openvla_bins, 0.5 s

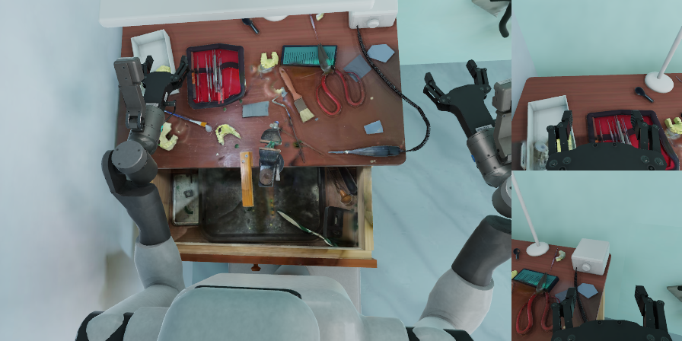R 367 -184 739, -21 -88 42, 96 -27 -9, 72. L -196 -242 864, 12 -88 46, 98 5 -17, 72. Camera 973, -14 -15 -98

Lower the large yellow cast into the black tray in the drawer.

128 128 128 128 128 128 255 116 174 160 103 124 104 255
